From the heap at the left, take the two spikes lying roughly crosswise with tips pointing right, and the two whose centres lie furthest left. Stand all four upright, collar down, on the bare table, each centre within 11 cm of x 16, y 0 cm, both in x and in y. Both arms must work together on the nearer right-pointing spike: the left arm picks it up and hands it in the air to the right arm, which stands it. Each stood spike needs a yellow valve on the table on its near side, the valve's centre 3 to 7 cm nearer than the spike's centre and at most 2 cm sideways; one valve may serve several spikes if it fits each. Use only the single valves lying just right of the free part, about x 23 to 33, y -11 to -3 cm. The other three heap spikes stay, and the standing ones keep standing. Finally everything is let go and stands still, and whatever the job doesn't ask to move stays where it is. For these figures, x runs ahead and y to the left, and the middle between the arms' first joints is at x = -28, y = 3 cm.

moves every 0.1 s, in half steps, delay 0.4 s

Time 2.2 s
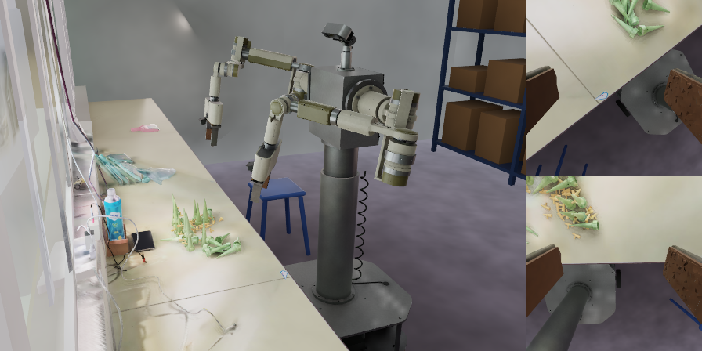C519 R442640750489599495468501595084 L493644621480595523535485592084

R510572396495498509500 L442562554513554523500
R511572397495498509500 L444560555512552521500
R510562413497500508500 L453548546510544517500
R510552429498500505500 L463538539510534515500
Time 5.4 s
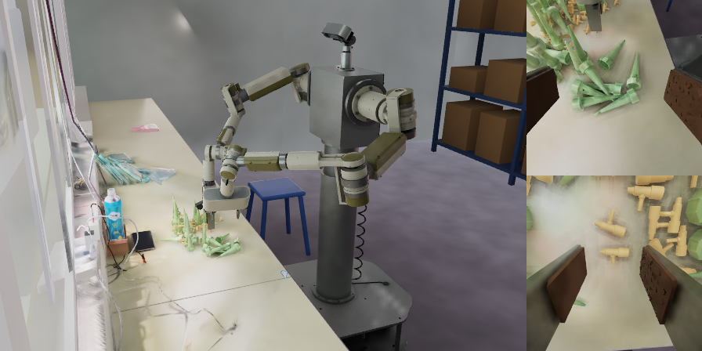C519 R446708695499600500480500598044 L464675647488576564598499518084

R500516500
R500516500
R500516500
R502514499
R502510499
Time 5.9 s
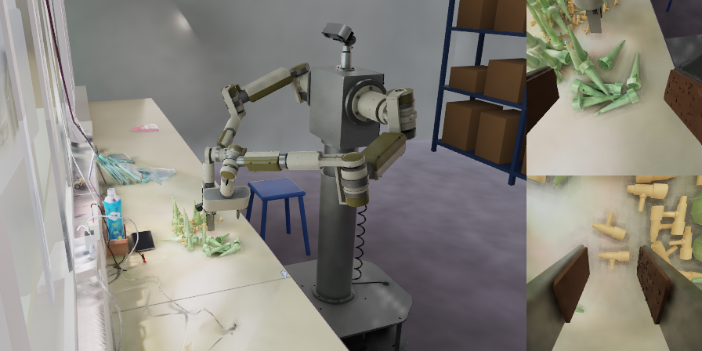C519 R446710696499600500481500598039 L464675647488576564598499518084

R502504499
hold
R500500500500500500480
R500500500500500500480
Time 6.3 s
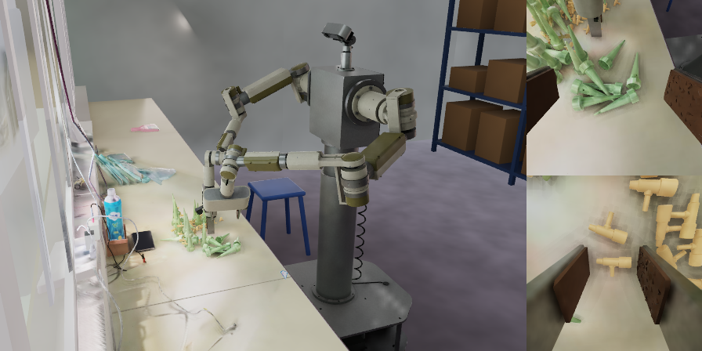C519 R446713695499600500481500598039 L464675647488576564598499518084

R500500500500500500493
R500500500500500500493
R500500500500500500493
hold
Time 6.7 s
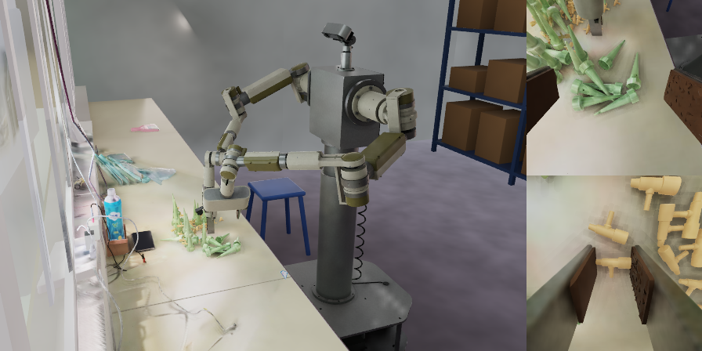C519 R446714695499600500481500598026 L464675647488576564598499518084

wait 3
R498488501
R497476504500502500490
R519470498502514499490
R538466491502524499490
R575472480500538500490
R603480475500550500490
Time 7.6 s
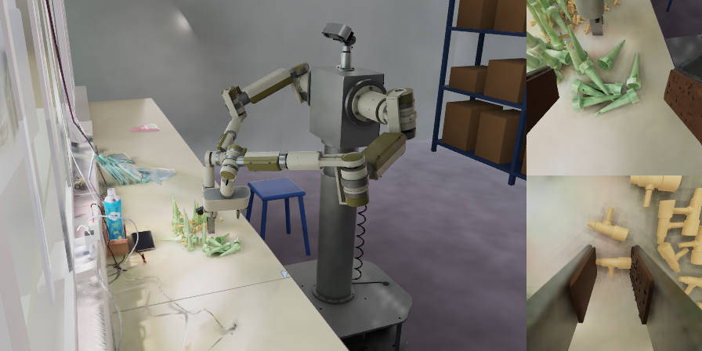C519 R446713696500600500481500598026 L464675647488576564598499518084

R613494473500554500490
R613504473500558500490
R608512475498552501490
R598518478498548501490
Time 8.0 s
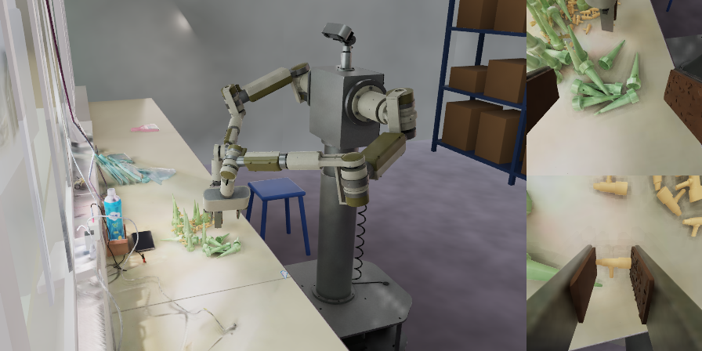C519 R457706693500600501507499600026 L464675647488576564598499518084

R559528485499528498490
R523536493499508498490
R506528499
R504518500
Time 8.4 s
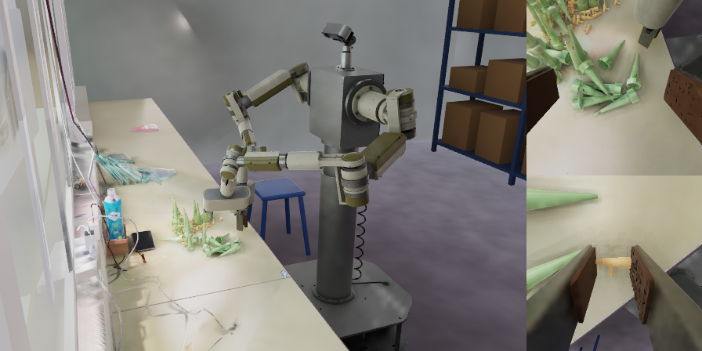C519 R480707688499600500549500587026 L464675647488576564598499518084

R502508499
hold
hold
hold
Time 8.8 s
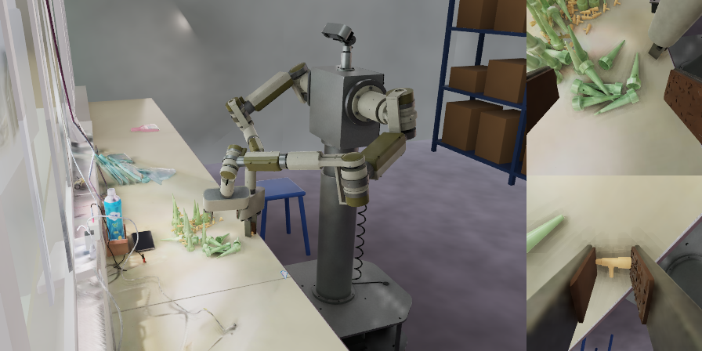C519 R486713686499600500556501583026 L464675647488576564598499518084

R500500500500500500514
R500500500500500500512
hold
hold
hold
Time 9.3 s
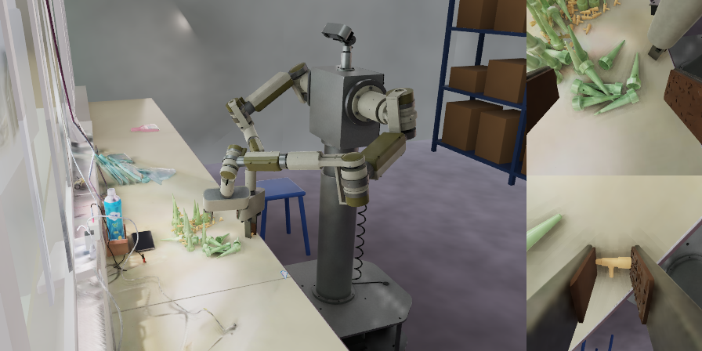C519 R486713686499600500556501583031 L464675647488576564598499518084

hold
R499488503
R497476504
R478468504500514500500
R459464506503526501500
R423474510503546501500
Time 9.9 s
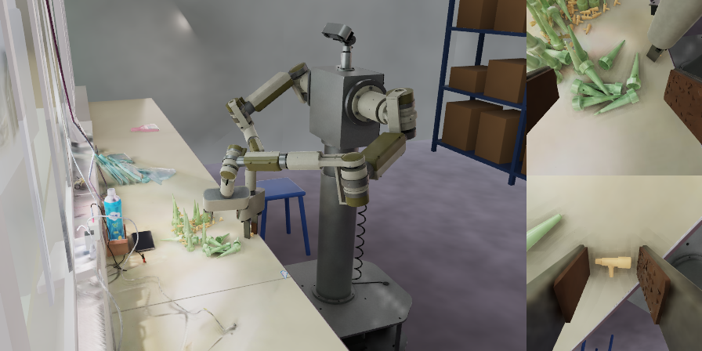C519 R487713686500600500556500583039 L464675647488576564598499518084

R393484513501566502500
R382486516501574502500
R382486516501576502500
R382486518501574502495
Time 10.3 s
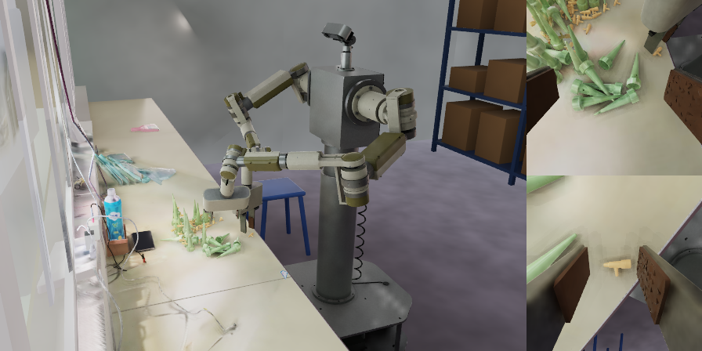C519 R481707687500600501568499573039 L464675647488576564598499518084

R386486516498572501495
R414496510496554502500
R441508506498538501500
R472520502500520500500
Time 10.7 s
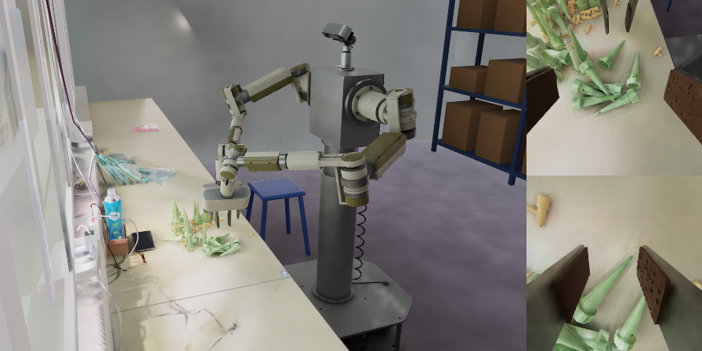C519 R456705691500600502597499525037 L464675647488576564598499518084

R494526501
R503518501
R503504501
hold
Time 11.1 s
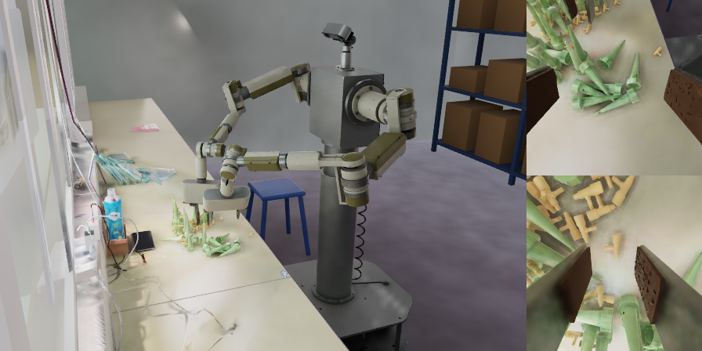C519 R438705693499600500599501487035 L464675647488576564598499518084

hold
R500508500500498500490
R501514502500498500490
R501516502
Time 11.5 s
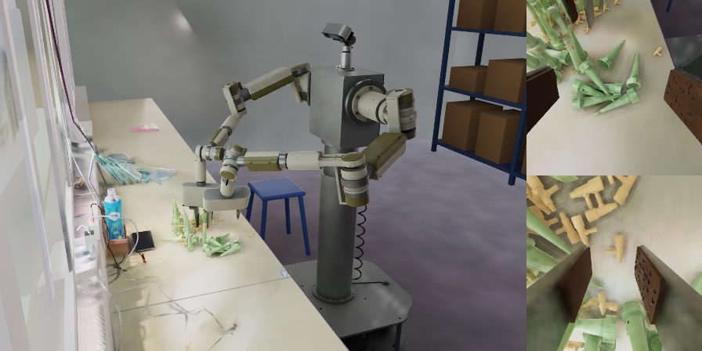C519 R439707693500600500599500487035 L464675647488576564598499518084

R503518501
R503518501
R500516500
R500514500
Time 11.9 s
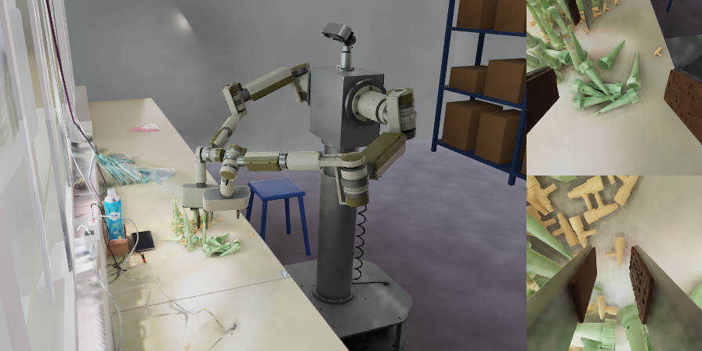C519 R439709693499600500599501487026 L464675647488576564598499518084

R502512499
R502506499
hold
R500500500500500500484
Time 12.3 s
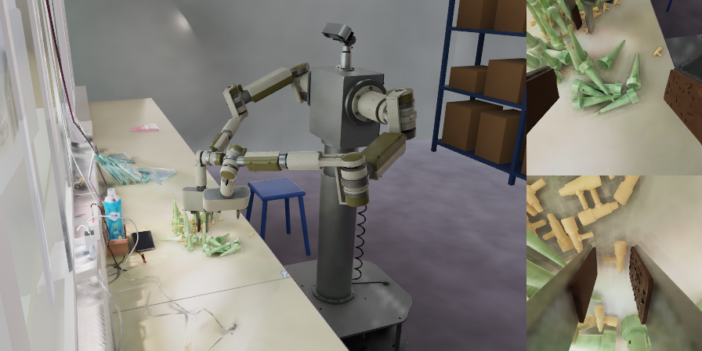C519 R439713693499600500599501487026 L464675647488576564598499518084

R500500500500500500484
R500500500500500500494
R500500500500500500494
R500500500500500500494
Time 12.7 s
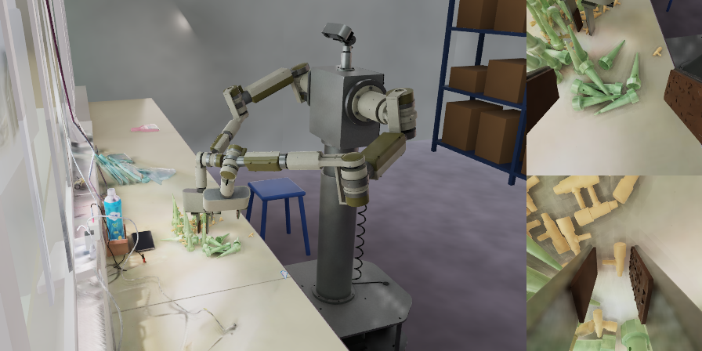C519 R439714693499600500599501487021 L464675647488576564598499518084

R500500500500500500504
hold
hold
hold
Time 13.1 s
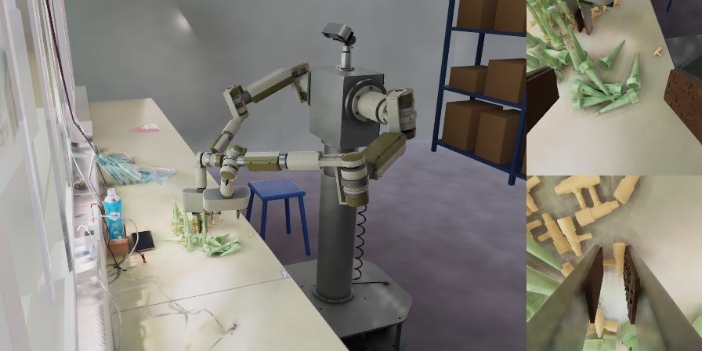C519 R439714693499600500599501487015 L464675647488576564598499518084

R499488503
R499476503
R520478515
R539480526503502501500
R567490543
R590496555502498499500
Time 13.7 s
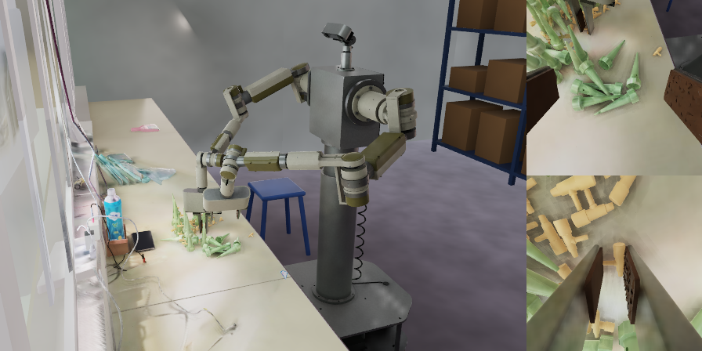C519 R439713693500600500599500488015 L464675647488576564598499518084

R598500562
R601500563
R593502556498500501500
R583502549496502502500
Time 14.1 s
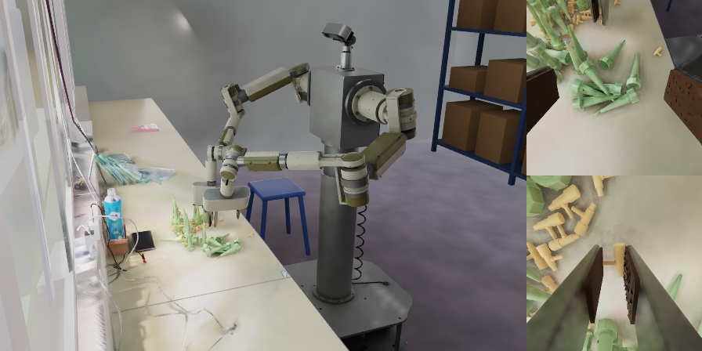C519 R451709700499600502599501487015 L464675647488576564598499518084

R548516531
R517532512
R508524503
R506514499499498498500
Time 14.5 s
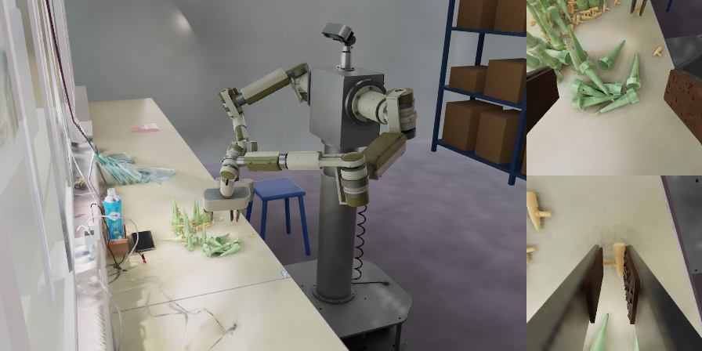C519 R471708712499600501599502487015 L464675647488576564598499518084

R502508499
hold
hold
hold
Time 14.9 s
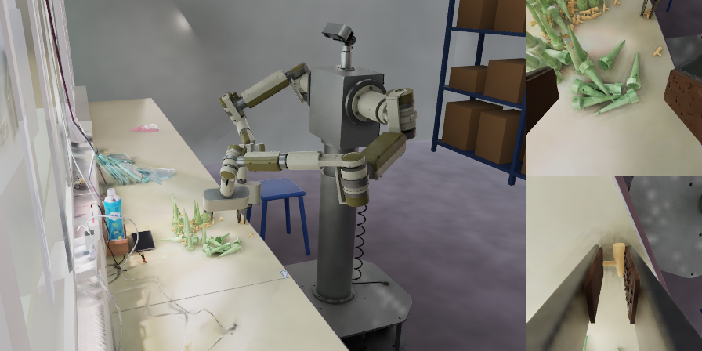C519 R476713715499600500599501487015 L464675647488576564598499518084

R499498498500500500514
R500500500500500500512
hold
hold
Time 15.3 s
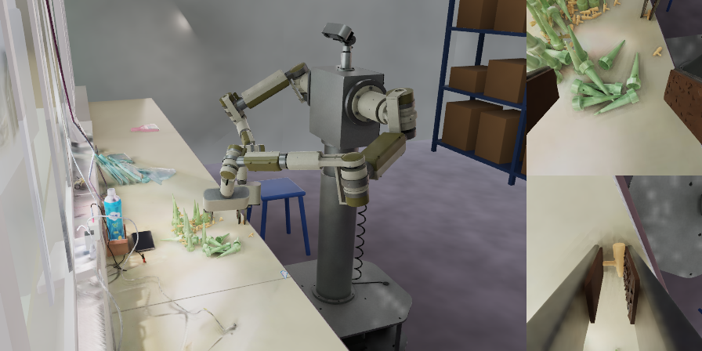C519 R477713714499600500599501488015 L464675647488576564598499518084

hold
hold
R498486501
R499474503
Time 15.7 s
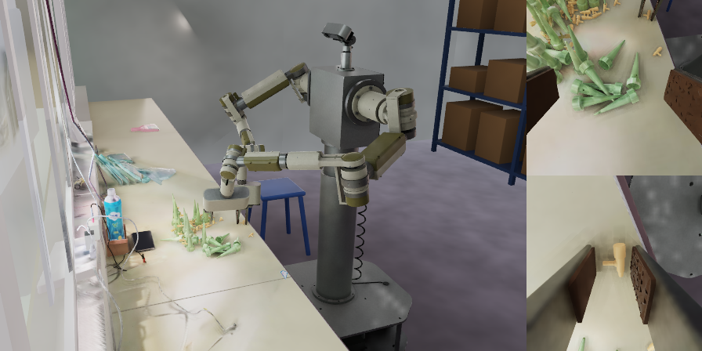C519 R476713714499600500599501487028 L464675647488576564598499518084

R490460507502518495500 L497504504493504499500
R485452510503534488500 L494508510486508498500
R473450513503554479500 L492518526472520498500
R464452517506574471500 L494528538460528495500
R457452521508580470507 L489540556447536496483
R459450521506580471507 L489552570437544497483
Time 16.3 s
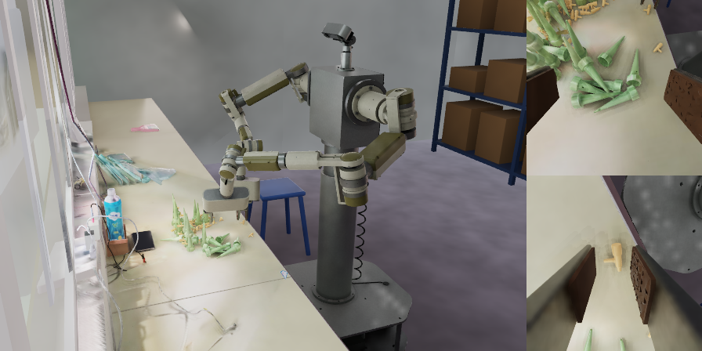C519 R477708716504600501598497478028 L464676647490579561599499517084

R461450521505580469510 L488554577431542504477
R461452521507580468509 L485554585429538514480
R462454522509580467510 L487550579438532518484
R464454522508578465508 L489546576447526523488
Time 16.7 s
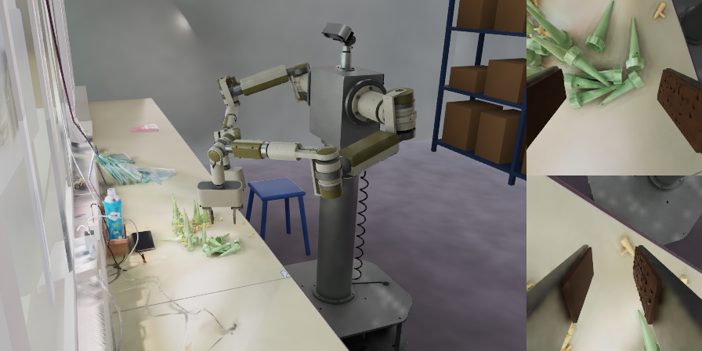C519 R470697719526597497568480430033 L462684655504595530600498494071

R463456520504578463509 L493548556464518517493
R461456521504578463508 L503552539480510509500
R463456524505576460507 L501540517489504505500
R467458524502574457505 L504530509
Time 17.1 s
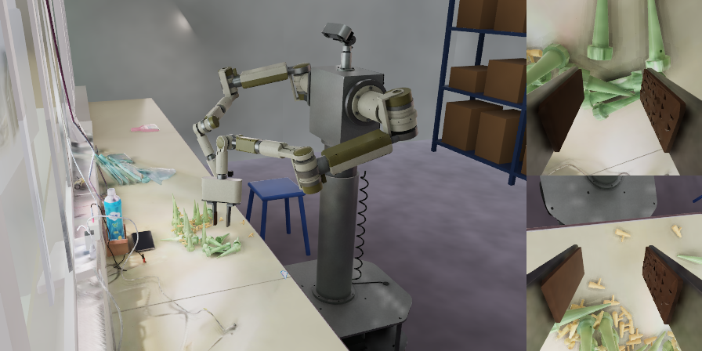C519 R463687724544588481508475404049 L458695669494597478595498469043

R470466521501562464500 L501514502
R474472519502550471500
R484480512501534479500
R491490509500520487500
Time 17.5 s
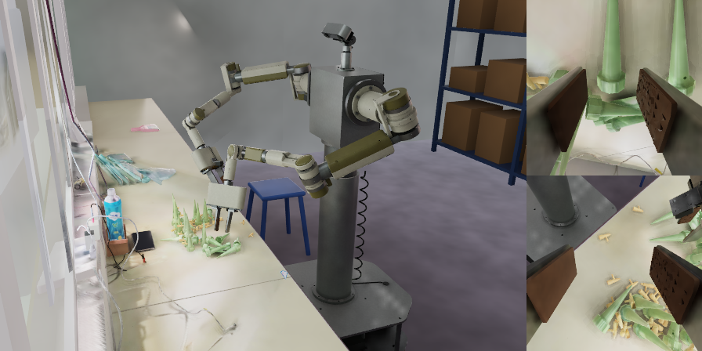C519 R455677727549574455445486417061 L458704675486592464593500464038

R495496504499508494500
hold
hold
hold
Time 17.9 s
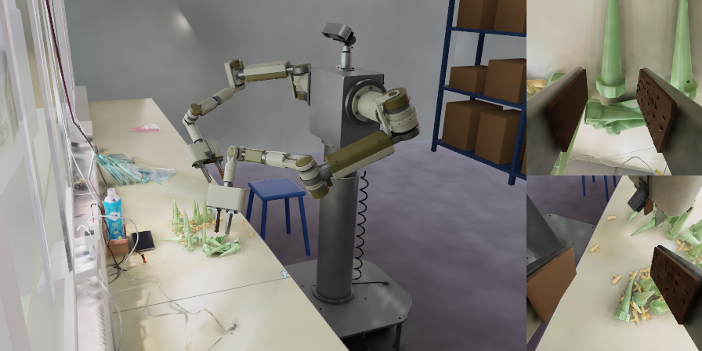C519 R450671730545565439420500440062 L458705675486592464593500464038

L498508501500500500494
L496516502500500500494
L499512503
L501512502
L500516500
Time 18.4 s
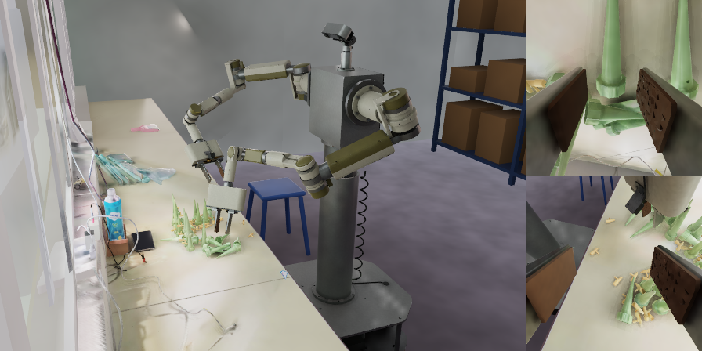C519 R450671730545564438419501442062 L458705675486592464593500464036

L500518500
L500516500
L500514500
L500514500
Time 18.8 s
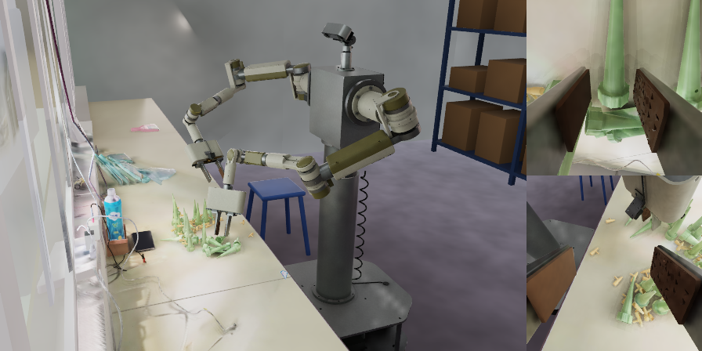C519 R450671730545564438419501442062 L458708675486592464593500464033

L500508500
hold
L500500500500500500478
L500500500500500500478
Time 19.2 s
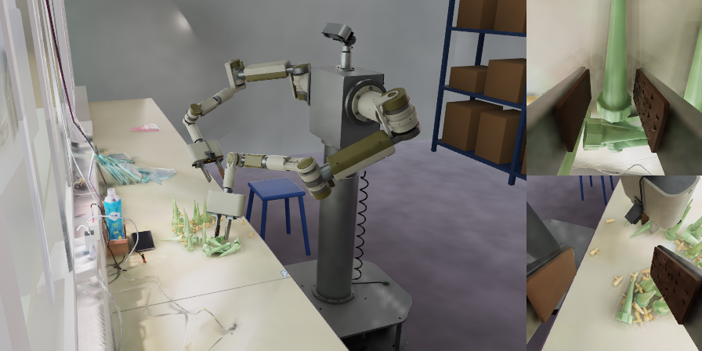C519 R451671730545564438419501442062 L458711675486592464593500464033

L500502500500500500493
L501500502500500500494
L501500502500500500494
L500500500500500500504
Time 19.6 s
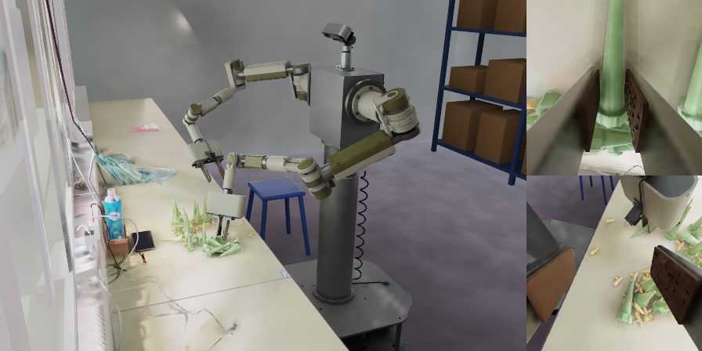C519 R451671730545564438419501442062 L458712675486592464593500464018

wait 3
L500490496
L499478494
L498460496501498502500
L498446501500496504500
L499468516507478528500
L501492530512460549500
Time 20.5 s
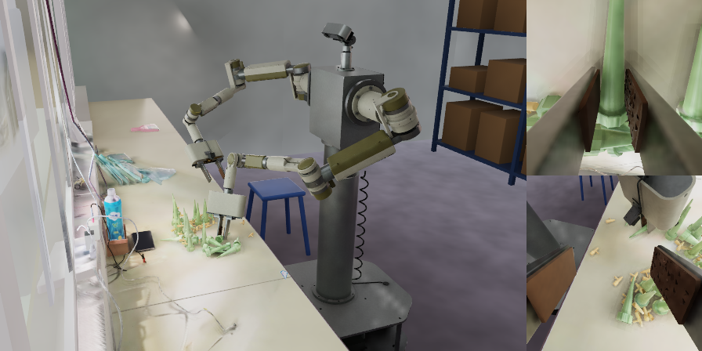C519 R451671730545564438419501442062 L458711675486592464593499463018

L506502532515454555500
L504500536519452559500
L506500541527454562500
L507500543532458562500
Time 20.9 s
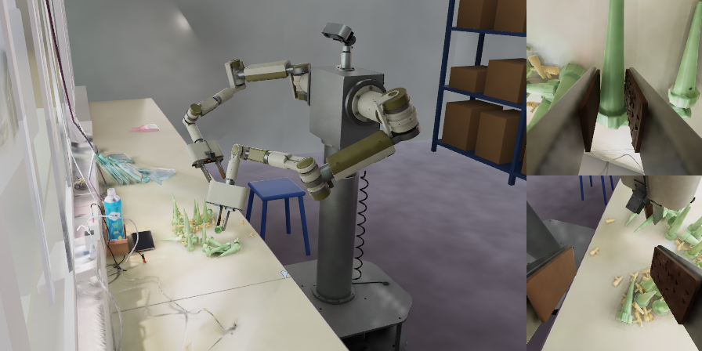C519 R451671730545564438419501442062 L457702677476590464596516477018

L508502540539464559500
L509502542548468559500
L508500540552472555500
L510500544558478552500
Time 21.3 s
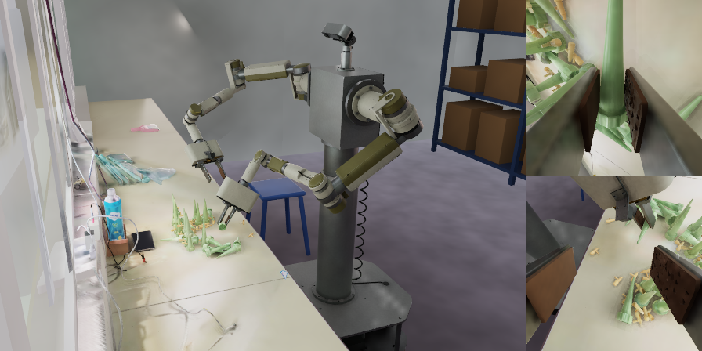C519 R451671730545564438419501442062 L457701685448578465578560518018

L509500542562484546500
L509502542564490541500
L507502539566498533500
L508506536566504526500
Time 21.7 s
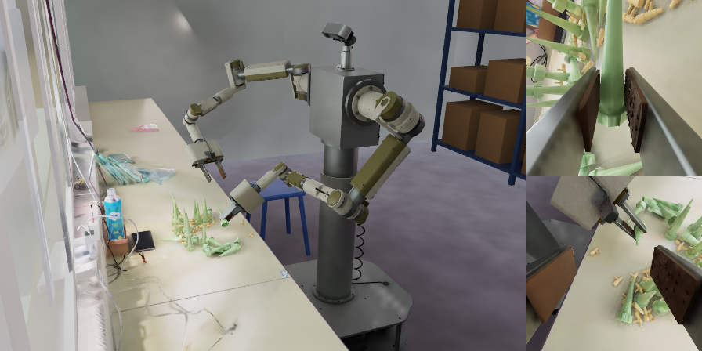C519 R451671730545564438419501442062 L457700695423559477537571560018

L507504528560504520500
L506502531558508515500
L502508523543508511490
L503518512528506507490
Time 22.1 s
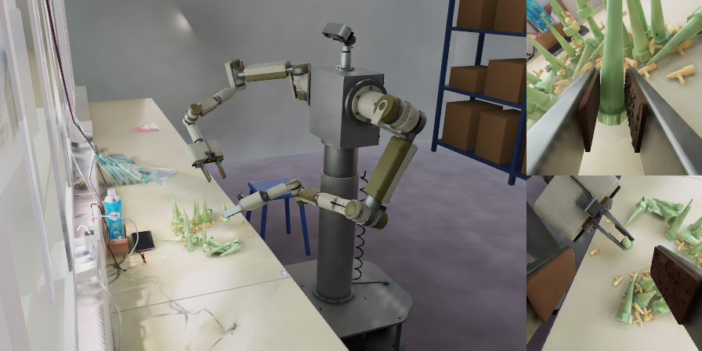C519 R451671730545564438419501442062 L459700706408540499515537592018

L502522508512502503504
L500524504
L500512504500500500490
hold
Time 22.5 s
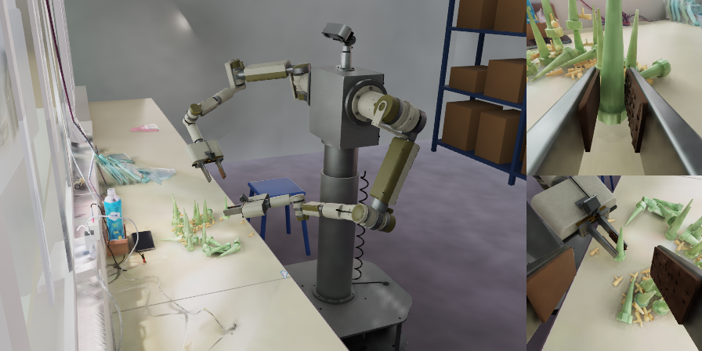C519 R451671730545564438419501442062 L459700712405526517518500598018

L500500500500500500504
hold
L503502501500500500490
L505504502497500499490
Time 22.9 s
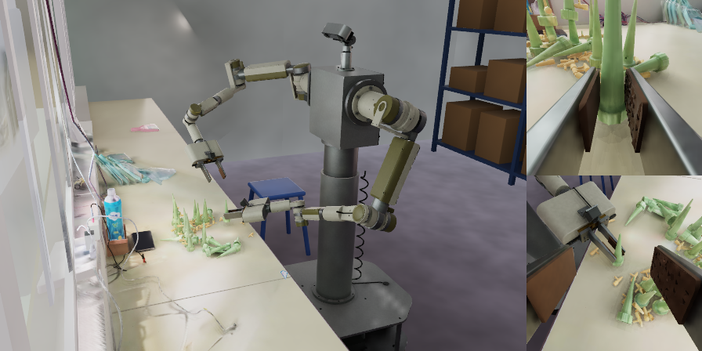C519 R451671730545564438419501442062 L459704713405525518518498598018

L506510499495500498504
L506512499495500498500
L503510501497500499490
L501508502
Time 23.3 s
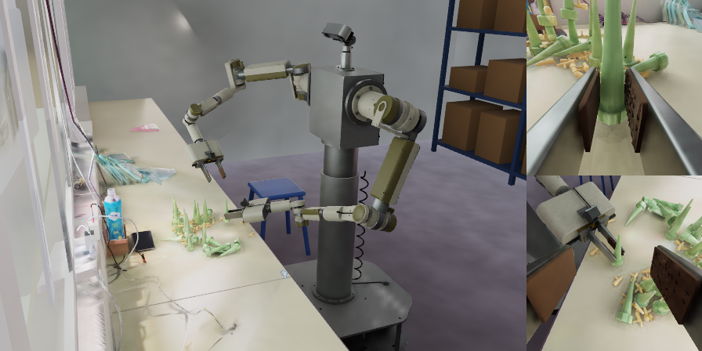C519 R451671730545564438419501442062 L460704713405525518519498598018

L501504502500500500504
hold
L500500500500500500490
hold
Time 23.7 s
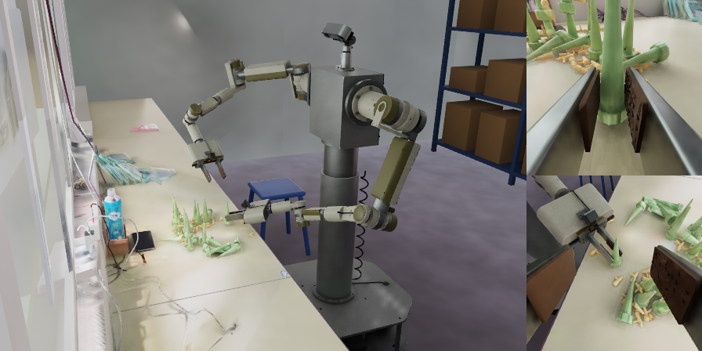C519 R451671730545564438419501442062 L461707713405527518519501598018

L500498500500500500515
L500498500500500500515
L500500500500500500505
hold
